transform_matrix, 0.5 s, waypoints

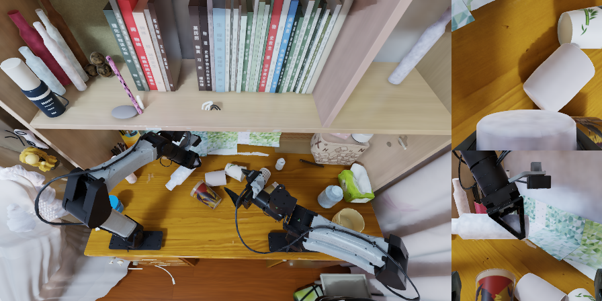R 165 -74 229, 64 76 -10, 77 -64 0, 92. L 287 96 144, 19 -44 -88, -51 -81 30, 51. Camera -150 -37 911, 54 0 -84, 1 -100 1
right matrix: 0.060 0.768 0.637 0.165 0.076 -0.640 0.764 -0.074 0.995 0.002 -0.097 0.229; gripper: 0.092
left matrix: 0.842 -0.506 0.186 0.287 -0.388 -0.808 -0.444 0.096 0.375 0.302 -0.876 0.144; gripper: 0.051

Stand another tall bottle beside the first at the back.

right matrix: 0.060 0.768 0.637 0.165 0.076 -0.640 0.764 -0.074 0.995 0.002 -0.097 0.230
left matrix: 0.996 0.021 -0.083 0.258 -0.030 -0.815 -0.578 0.027 -0.080 0.579 -0.812 0.158; gripper: 0.010
